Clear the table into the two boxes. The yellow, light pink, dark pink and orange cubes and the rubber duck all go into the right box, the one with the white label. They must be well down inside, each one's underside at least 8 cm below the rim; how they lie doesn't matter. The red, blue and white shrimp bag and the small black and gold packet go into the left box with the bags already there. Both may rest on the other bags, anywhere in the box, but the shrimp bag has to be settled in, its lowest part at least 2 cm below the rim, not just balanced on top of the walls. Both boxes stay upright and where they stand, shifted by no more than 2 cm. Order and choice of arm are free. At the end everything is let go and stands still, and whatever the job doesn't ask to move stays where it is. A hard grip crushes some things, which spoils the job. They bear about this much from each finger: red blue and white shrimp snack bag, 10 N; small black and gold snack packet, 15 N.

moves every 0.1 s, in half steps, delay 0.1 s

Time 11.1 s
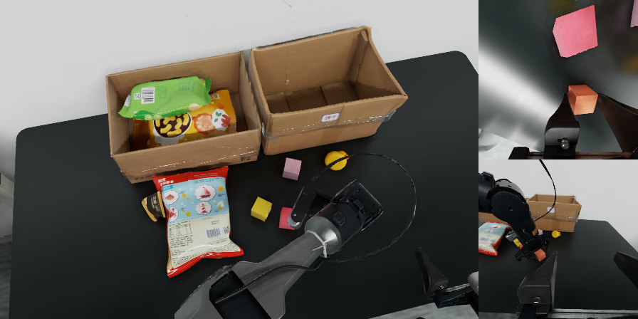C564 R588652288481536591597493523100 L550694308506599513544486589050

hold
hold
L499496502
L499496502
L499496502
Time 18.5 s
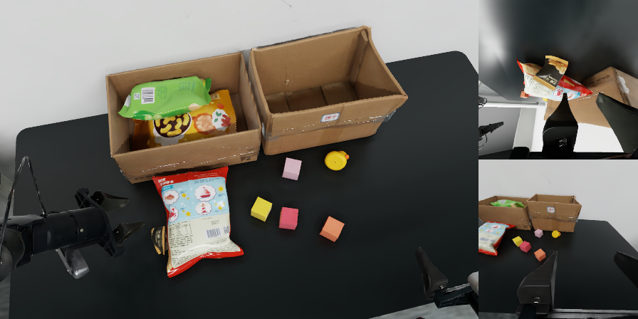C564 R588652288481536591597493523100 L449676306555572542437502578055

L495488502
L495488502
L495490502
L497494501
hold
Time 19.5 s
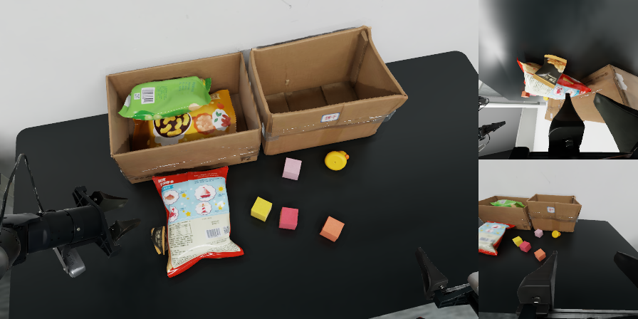C564 R588652288481536591597493523100 L448674306555572542443496582025

L506510487539568530475
L507512486544576533491
L508516484546578534500
L507518481547578532500
L507520481548580530500
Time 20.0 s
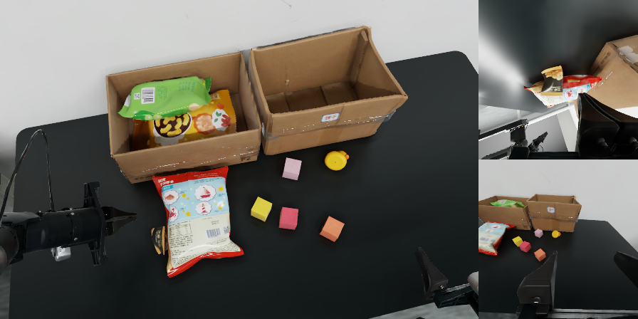C564 R588652288481536591597493523100 L450675304559573536492461592000

L509520482548580528500
L509520482549580527500
L509520482550580525500
L509520482551580523500
L510520485548574520500
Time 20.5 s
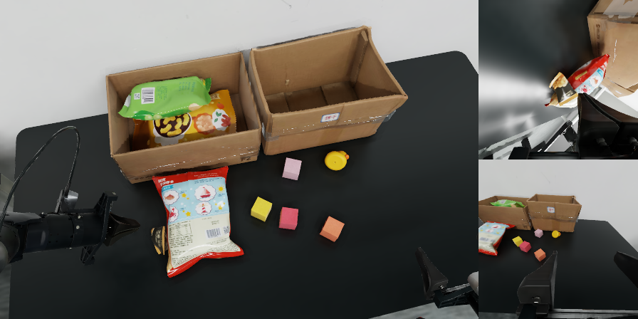C564 R588652288481536591597493523100 L451677301563573528546437562000

L510520485545568518500
L512524490534552512500
L514528494527540509500
L511522496515524505500
L508516497508512502500
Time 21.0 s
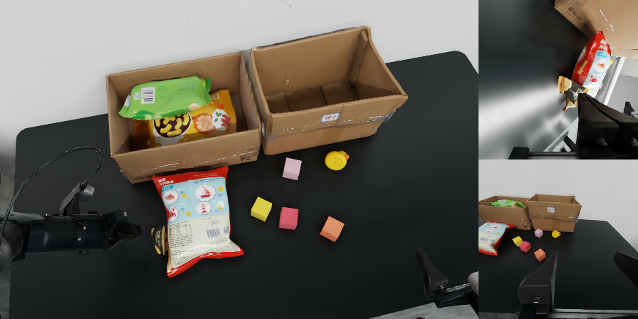C564 R588652288481536591597493523100 L452680299565573523568431526000

L507510499
L506510501
L507510499
L507510499
L504508500
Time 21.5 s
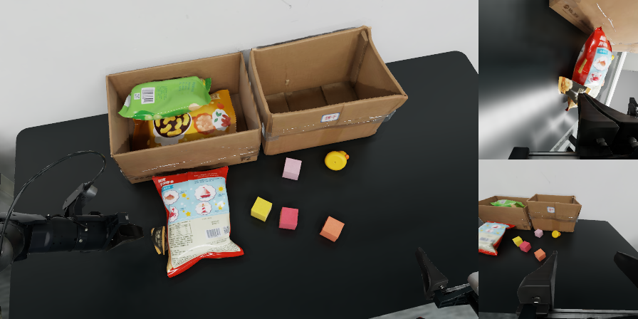C564 R588652288481536591597493523100 L452680299565572523569431523000

L504506500
L503504499
hold
hold
hold
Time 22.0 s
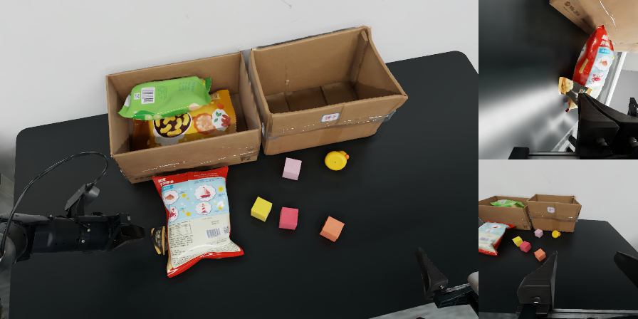C564 R588652288481536591597493523100 L453681299565572523568431524000

L511522505
L523544512
L531558513
L531560513
L526548511
L521542506
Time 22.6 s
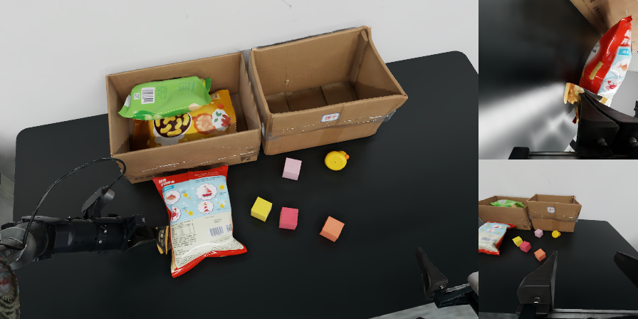C564 R588652288481536591597493523100 L459691302566572523568431524000

L519528489
L517514475
L517504466
L516498463
L514494467
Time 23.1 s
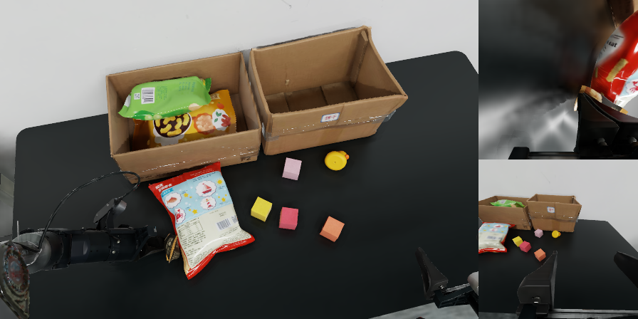C564 R588652288481536591597493523100 L463696296566572521568431525000

L515492470
L516492468
L516492468
L516492468
L516492468
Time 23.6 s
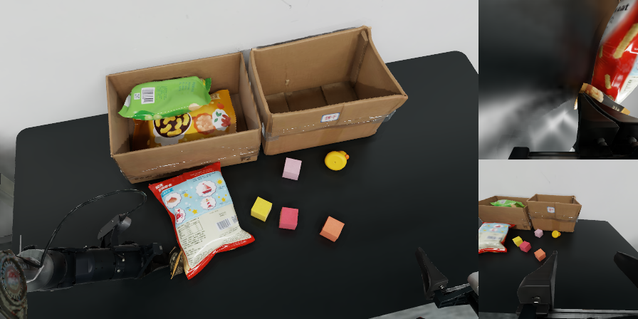C564 R588652288481536591597493523100 L466696288565572522568431525000

L510492480
L504492493
L490482511
L479472521
L473448518
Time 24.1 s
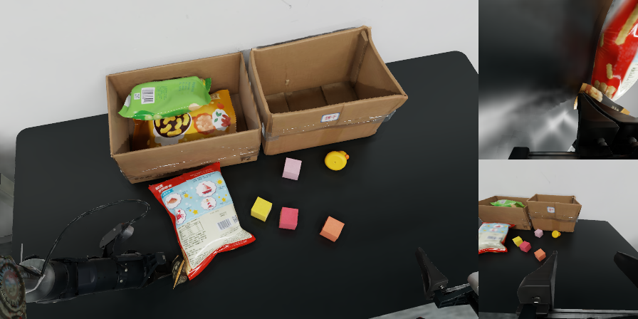C564 R588652288481536591597493523100 L467695286565573522568431525000

L473428509
L477412497
L477408493
L479418492498502499540
L481428493498502499540
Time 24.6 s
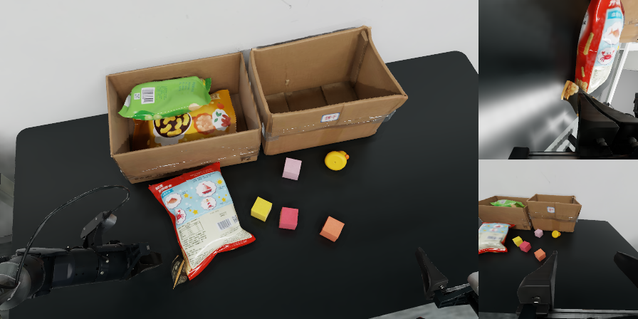C564 R588652288481536591597493523100 L462680287565573523568431524010

L488452496498502499540
L493472496500502500528
L495486497500502500514
L496490500502502501505
L496490500
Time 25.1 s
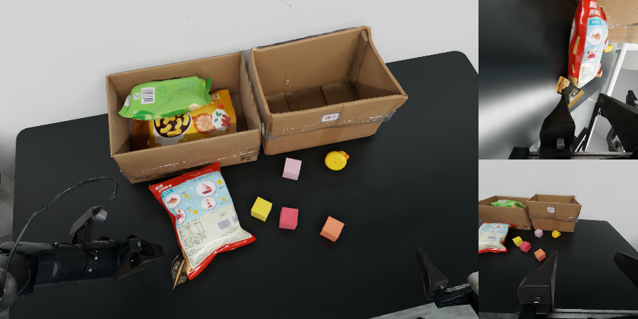C564 R588652288481536591597493523100 L461675286565573522568431525057

L496490500
L495492502
L497494501
hold
hold
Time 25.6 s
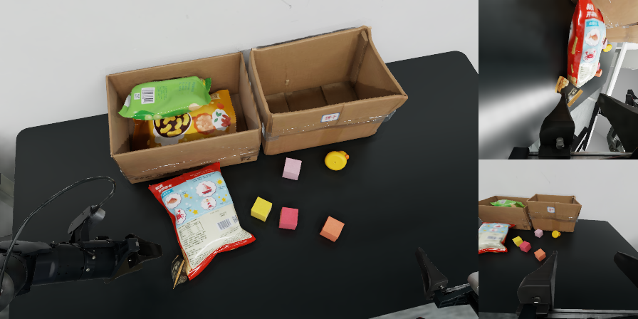C564 R588652288481536591597493523100 L460674286565573522568431524057

hold
hold
L512502499493518510510
L521502497485536522511
L534502495474554539506
L541504489468566551500
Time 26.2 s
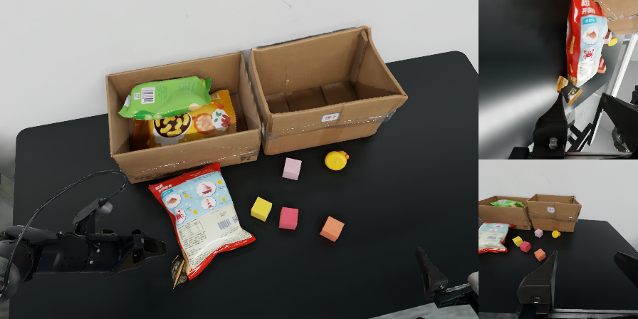C564 R588652288481536591597493523100 L463673287560580508578440515067

L538508486466562559500
L532510485469556563500
L522518482475538550500
L516522481479526539500
L510520485488514521500
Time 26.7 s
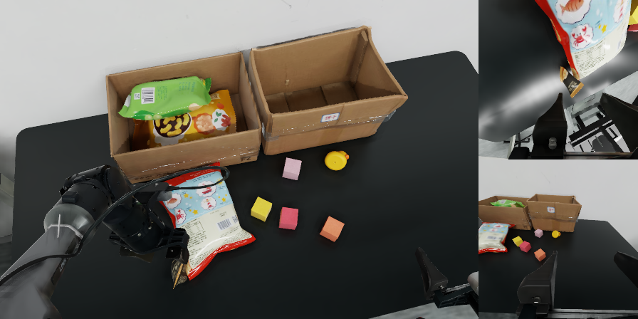C564 R588652288481536591597493523100 L470674285523594476596474490067

L504514491493506510500
L502510496
L503508499
L503508499
L503508499
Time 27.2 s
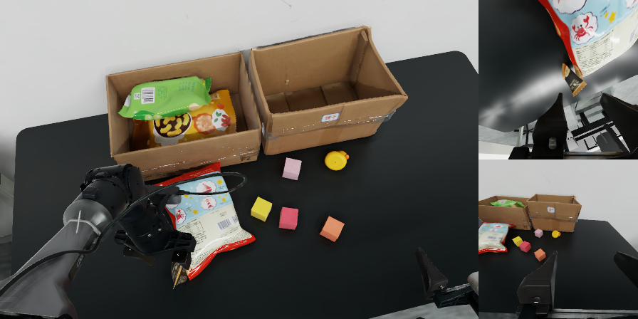C564 R588652288481536591597493523100 L470675284519594473597477489067

L503508499
L503504499
hold
hold
hold
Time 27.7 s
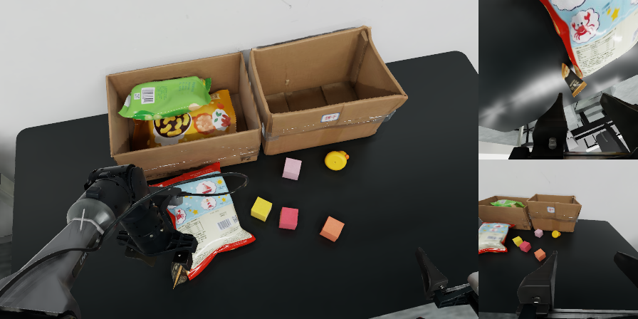C564 R588652288481536591597493523100 L471676284519594472597477488067

hold
L506530496
L512558493
L516578486
L518582482
L517566484
L515552487
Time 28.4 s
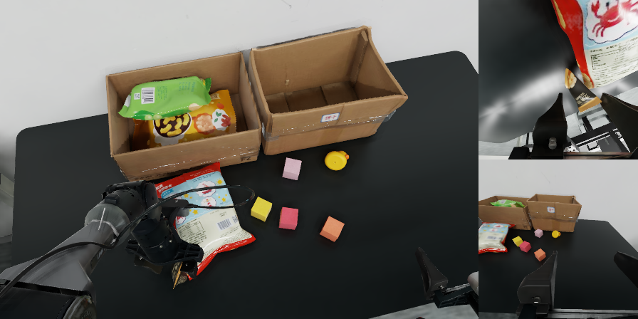C564 R588652288481536591597493523100 L472687282517594472597479488067

L511530492501500498460
L507514495499500497460
L506504496499500497467
L504502497499500497484
L504502497499498497488
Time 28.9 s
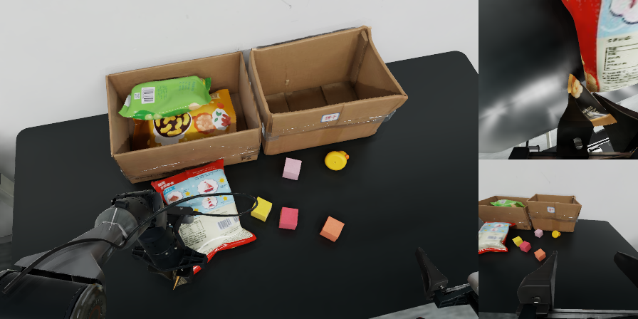C564 R588652288481536591597493523100 L473692281517594472597479487030

L505502498499498497491
L504502497501498498493
L503502499501498498493
L501502498500500500495
L501500498500500500495
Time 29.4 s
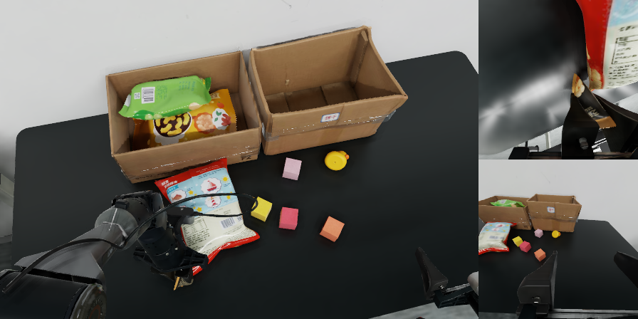C564 R588652288481536591597493523100 L474692281518594472597478488025

L498500499500500500495
L498500499500500500505
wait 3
L497478501
L497456501
L496426503
L493402505
L491398509
L490406506
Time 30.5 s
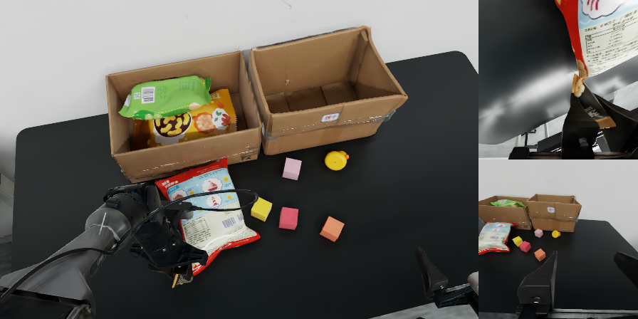C564 R588652288481536591597493523100 L474681281520594472596476488025

L490438502
L490464502
L492480503
L493484505
L493486505
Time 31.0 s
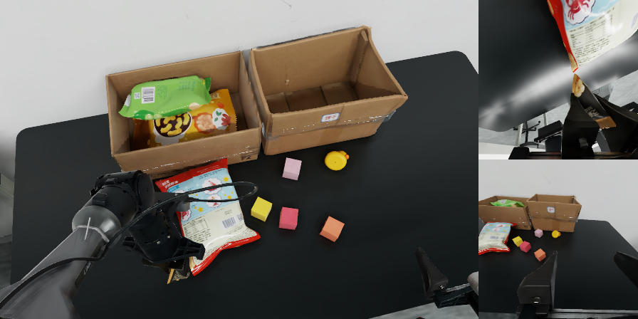C564 R588652288481536591597493523100 L474674281520594471596476488025

L493486505
L494488504
L497492501
hold
hold
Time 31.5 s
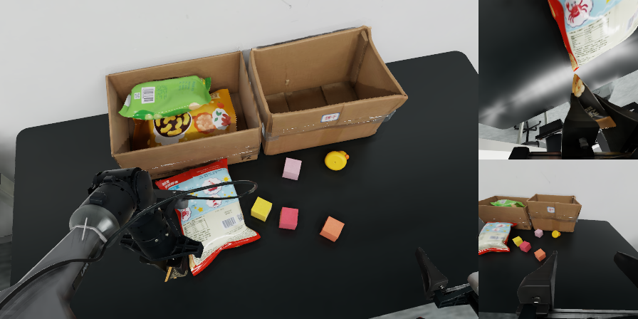C564 R588652288481536591597493523100 L473673281519594472597477488025

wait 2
L499470497516496499500
L500440496531492500500
L493420532539472502500
L484418573539450506500
L477432614529428505500
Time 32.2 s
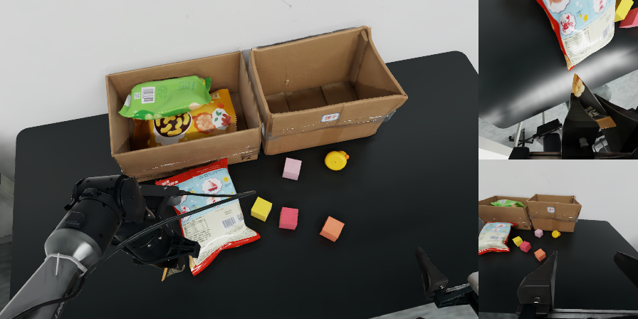C564 R588652288481536591597493523100 L473661284520598490598480496025

L473440641522414504500
L471450649516408499500
L471460644511406496500
L470468641510406489500
L470470637510406485500
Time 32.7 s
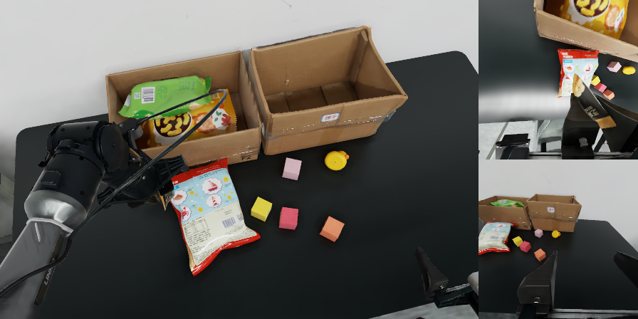C564 R588652288481536591597493523100 L468649311518597514586478546025

L472470633512406481500
L472470633513408478500
L470488632511410474500
L468506632508412470500
L470554615498418472500
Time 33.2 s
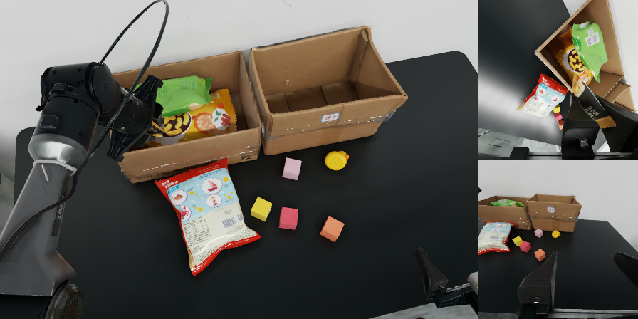C564 R588652288481536591597493523100 L462642339515593533537463585025

L474592597489424472500
L482612563483444480500
L490616538480460486500
L496594518485480495500
L498572513490492497500
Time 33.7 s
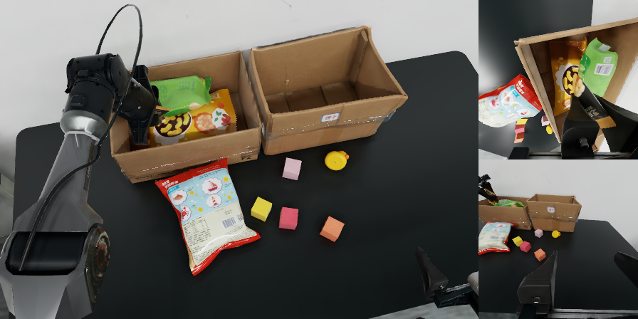C564 R588652288481536591597493523100 L458662353514594530490471595025

L498542508496498500516
L500520509500500500516
L501508507502500501510
L501506507
L499508506
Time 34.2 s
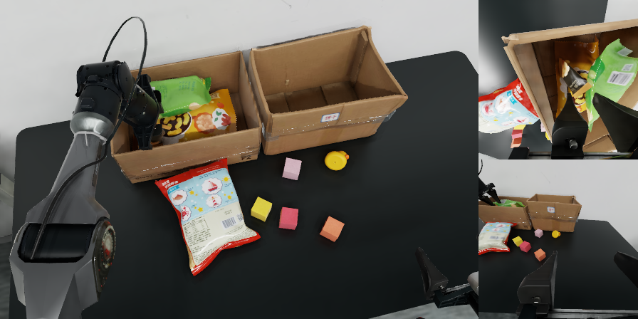C564 R588652288481536591597493523100 L458666354514595527490474596040

L499508506
L499506506
L500506504
L499502502
hold
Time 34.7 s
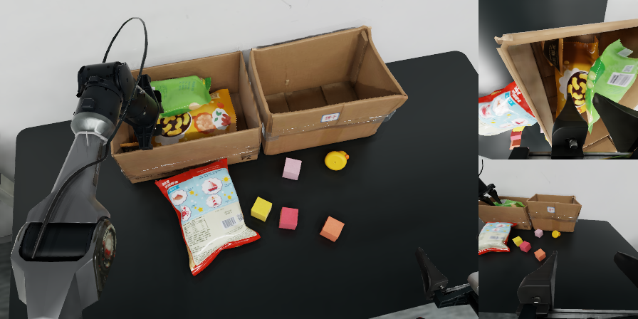C564 R588652288481536591597493523100 L458667354514595528490473596040

hold
hold
hold
R491500500488494496461 L500462496506500501500
R482498500477488493461 L497424492513500500500
R468496502461480488475 L469396463517500502500
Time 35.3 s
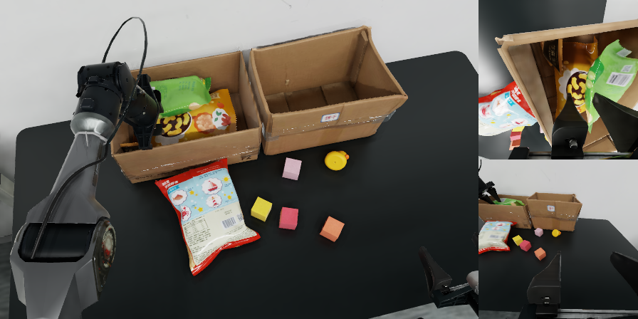C564 R587653288480542589597493525068 L458664354513595530490472595040

R460494505453476481493 L443382436520498505500
R454500513447472476500 L418398404520496510500
R450504515444470472500 L409418386521496512500
R447510521446466469500 L409438377525496517500
R442514523446464469500 L411446373529496523500
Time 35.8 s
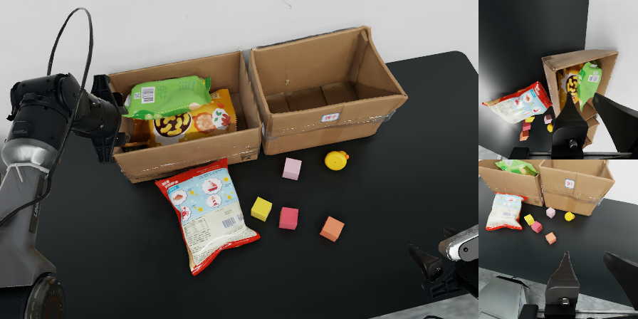C564 R580652289475571566590492544062 L445646337508591541489460591040

R437520527447462467500 L418452381531496527500
R435526532448462465500 L423454390534496530500
R430532537452460463500 L437462411532498529500
R429536541456458463500 L449468428528498529500
R428550542460456460500 L469478460517500520500
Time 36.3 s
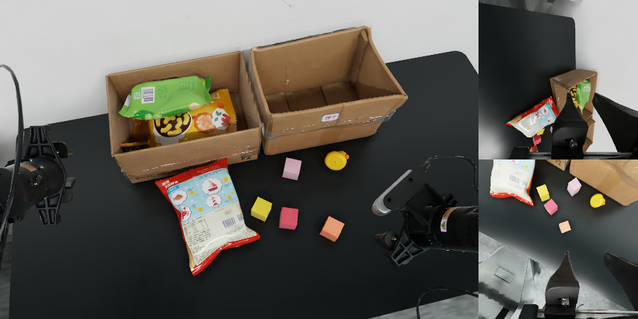C564 R566657297482595527573494568062 L429637313491581558494441580040

R430560546462456459500 L486486484510502512500
R439572541468460462500 L496492496504502504500
R447576539473462464500 L499494497
R471576522483474476500 L501496498
R489572508491486487500 L501496498
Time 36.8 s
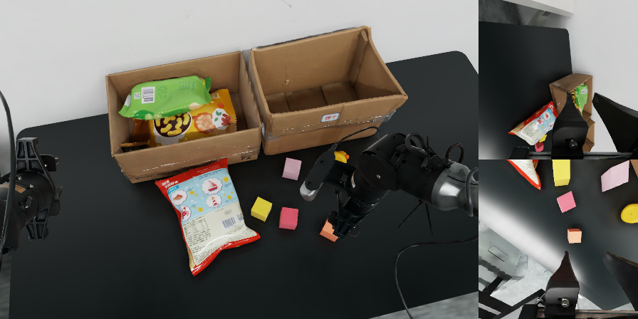C564 R552670307502600502550497586062 L426636310486577563498437577040

R501546503496494494500 L500496500
R501524503
R502510501
R503506499
R505504498
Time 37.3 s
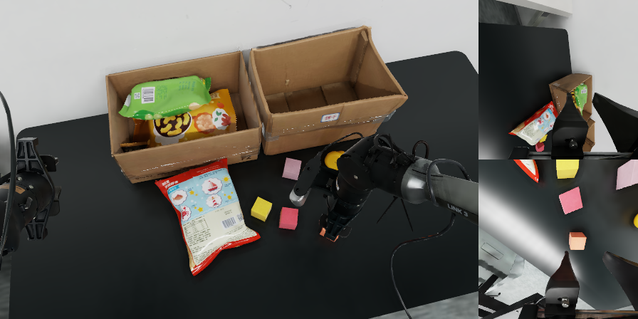C564 R551677307506600499547498588062 L426635309486576563499436577040

R505504498
R504504497
R503504499
hold
hold
hold
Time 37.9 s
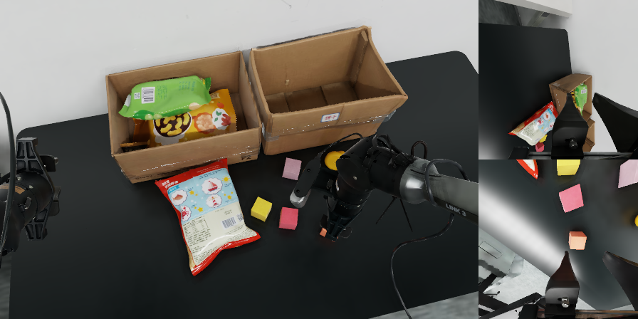C564 R552677307507600499546498589062 L426635309486576563499436577040

hold
R500530500
R500558500
R501578498
R500582500
R500566500
R499552502
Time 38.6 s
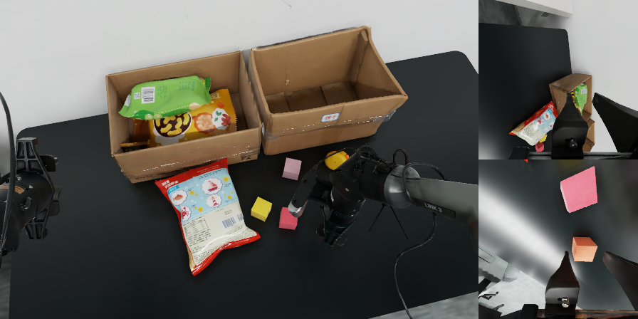C564 R552691306508600498545498589062 L426635309486576563499436577040

R499528502502500501465
R499512502502500501465
R499502502502500501478
R499500502500502500494
R500500500500502500494
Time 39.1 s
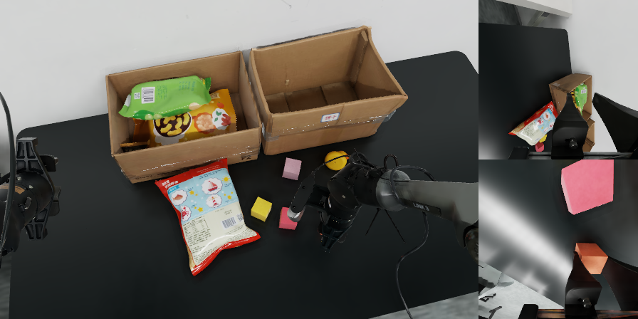C564 R553695307507600499545498589033 L426635309486576563499436577040

R500500500500502500494
R499500502500502500504
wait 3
R501462498
R500422496
R493382532509512504500
R486358569516522508500
R482354598523532512500
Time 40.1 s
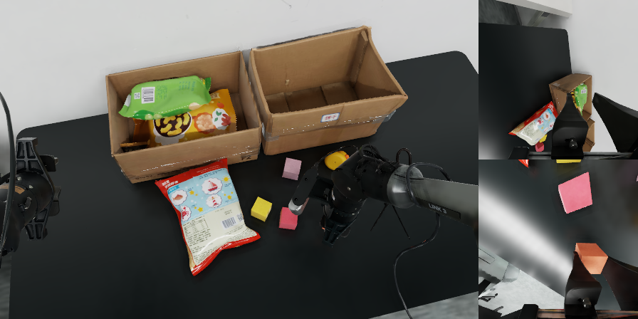C564 R551681310506600502549496587033 L426635309486576563499436577040

R488358610525538512500
R492360615528542516500
R495360614529544519500
R495358614532544525500
R495354614535544528500
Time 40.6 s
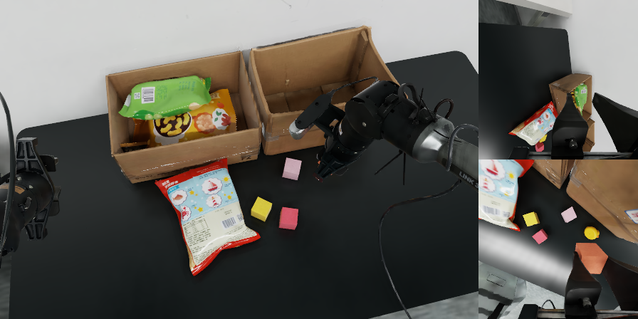C564 R547654334497598521572488568033 L426635309486576563499436577040

R497370623536544531500
R500386636534544530500
R508444642525542526500
R512492642515540523500
R513554631506536519500
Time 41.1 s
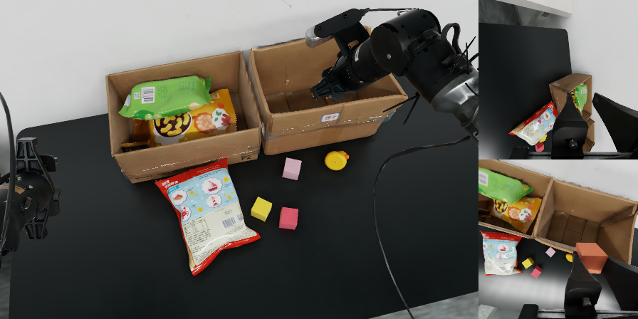C564 R545637358489590542589490544033 L426635309486576563499436577040

R509594625501532516500
R507616613501526516500
R504622605502522519500
R510628588501518516500
R515630572501516512500
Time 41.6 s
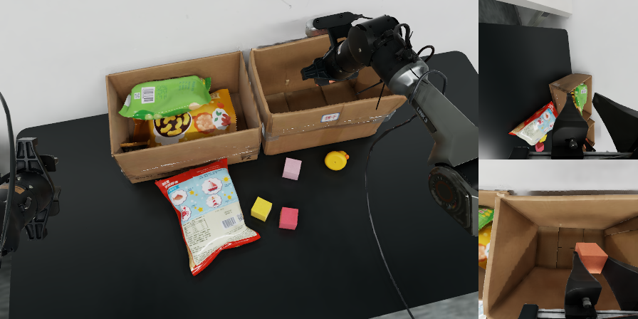C564 R547665382490590543597499524033 L426635309486576563499436577040

R520620541496512504500
R521608517493508501500
R512574512496504500500
R505550518
R500522518504502504519
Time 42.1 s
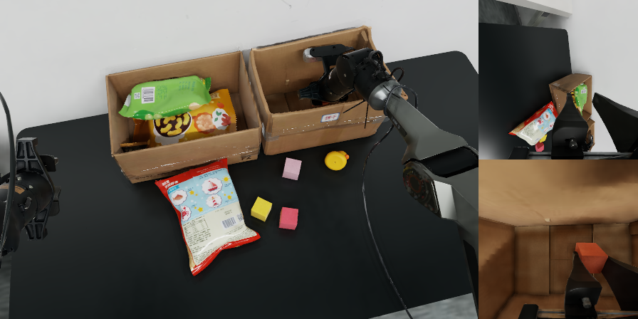C564 R550690385493593536598500520033 L426635309486576563499436577040

R500498518506502505519
R501482516506502505511
R503482513504502504500
R503482513504502504500
R504484511505502503500
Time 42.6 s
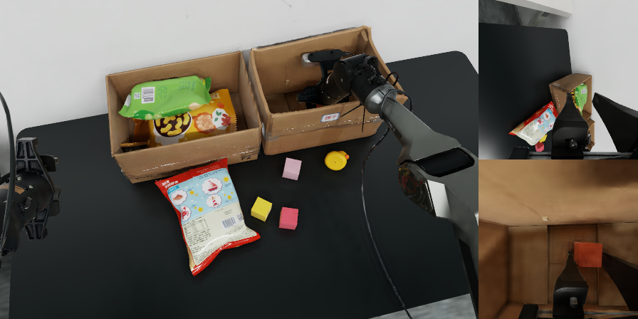C564 R550692386492592537598500519050 L426635309486576563499436577040

R502486510
R501488507
R500490504
R501490503
R499492502
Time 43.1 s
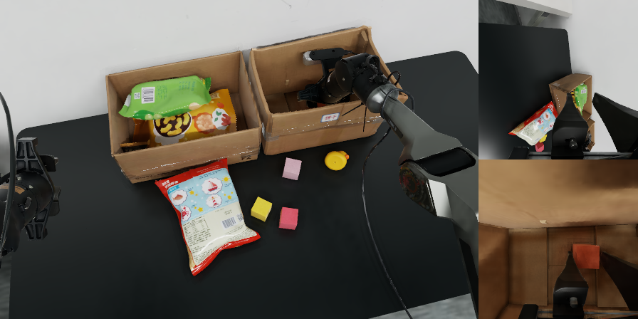C564 R550691387492592538598501519050 L426635309486576563499436577040

R499494502
hold
R501504498
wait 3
R503468495499500502500
R504436491501502503500
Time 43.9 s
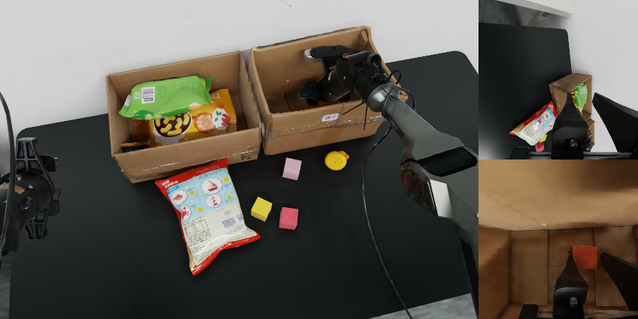C564 R550690387491591540598501519050 L426635309486576563499436577040

R491390491506500505500
R474360489512500508500
R460356460506496505500
R451362433501492503500
R442376405496488498500
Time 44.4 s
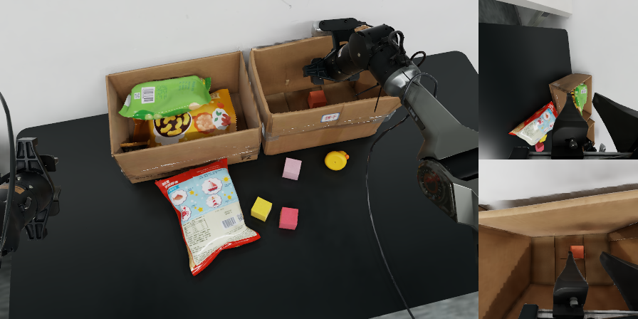C564 R547662385488588546598504519050 L426635309486576563499436577040

R440390388494486495500
R440404379495478491511
R441414377500470487511
R442450364500452473506
R443486354499436462500
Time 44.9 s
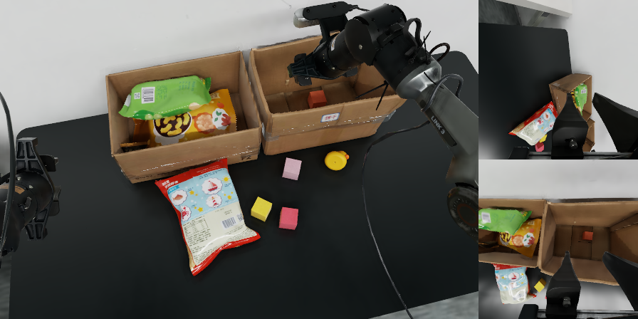C564 R535641364484589544595502531060 L426635309486576563499436577040

R452532349494424453500
R462564352490418448500
R473588361486414448500
R478598369483414449500
R486604370479414452500
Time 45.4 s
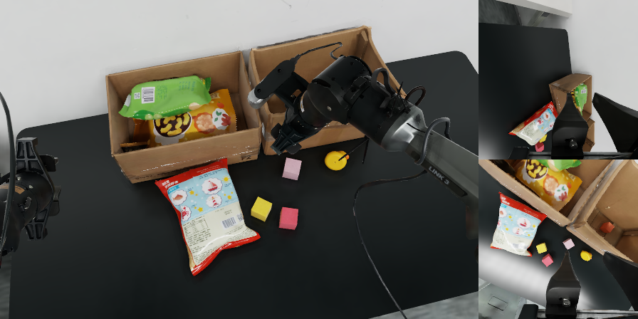C564 R526648335490595531563482575060 L426635309486576563499436577040

R491606370477414453500
R502610396474430458500
R510616420474446463500
R518610451478468469500
R520596472482484473500
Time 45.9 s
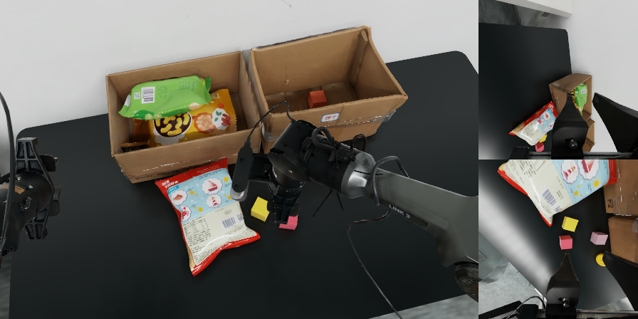C564 R525670314506599512513487598060 L426635309486576563499436577040

R513560487488494483500
R508532493494496490500
R504514496498496495500
R502506496500496496500
R502506496500496496500
